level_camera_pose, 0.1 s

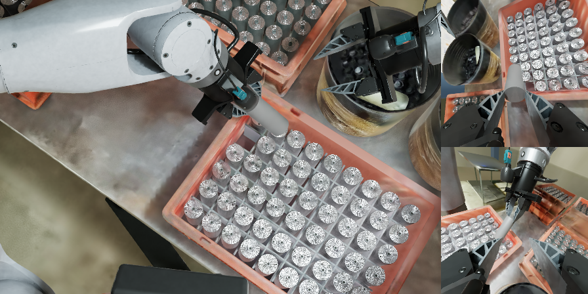R 162 695 334, -81 59 -3, -21 -24 95, 48. L 48 765 313, 48 88 -1, -61 32 -72, 32. Camera 999, 0 96 29, 100 0 0
R540674333419559497479476595048 L512691328548588499439532428032

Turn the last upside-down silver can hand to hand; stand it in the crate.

L511690328560580496450534421020
